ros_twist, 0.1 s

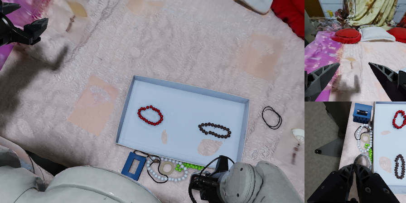R 154 -339 79, -3 26 -97, 99 14 0, 5. L 369 210 239, 82 -9 -56, -11 -99 0, 79. Camera 56 -235 942, 29 12 -95, 37 -93 0

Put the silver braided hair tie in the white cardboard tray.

right_twist: {linear: {x: 0.017, y: 0.017, z: -0.002}, angular: {x: 0.02, y: -0.01, z: 0.00}}
right_gripper: {position: 0.001}
left_twist: {linear: {x: 0.000, y: 0.000, z: 0.000}, angular: {x: 0.00, y: 0.00, z: 0.00}}
left_gripper: {position: 0.079}
